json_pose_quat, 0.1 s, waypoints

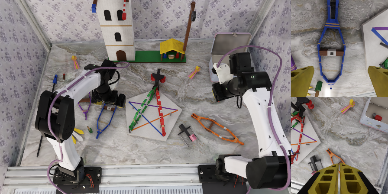R 275 -278 216, 40 12 -91, 29 -96 0, 0. L 305 177 66, -4 -7 -100, -20 -98 8, 92. Camera -152 2 953, 49 1 -87, -1 -100 -2
{"right": {"position": [0.275, -0.278, 0.216], "rotation": [0.031, -0.967, -0.144, -0.209], "gripper": 0.000}, "left": {"position": [0.305, 0.177, 0.066], "rotation": [0.039, 0.994, -0.101, -0.017], "gripper": 0.092}}

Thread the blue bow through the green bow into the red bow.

{"right": {"rotation": [0.028, -0.966, -0.141, -0.213]}, "left": {"position": [0.307, 0.189, 0.058], "rotation": [0.012, 0.991, -0.135, -0.004], "gripper": 0.093}}
